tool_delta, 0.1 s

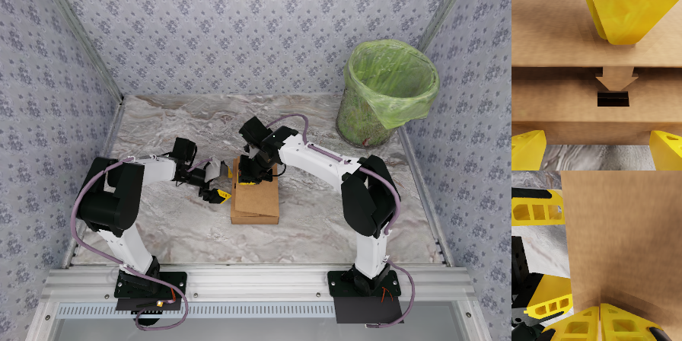R -41 751 398, -45 89 -2, 89 45 -1, 0. L -96 803 409, 86 51 -1, 0 -2 -100, 70. Camera 853, -1 87 50, 100 1 0

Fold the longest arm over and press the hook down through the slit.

R500502507500500500500 L500500500500500500499
